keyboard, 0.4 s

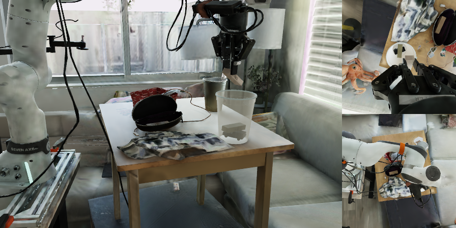R 165 122 844, -1 100 2, -62 -2 79, 24. Camera 327, 0 29 96, 100 0 0

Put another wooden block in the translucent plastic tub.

> d7 f2 s5 k2 e1 j2 x24
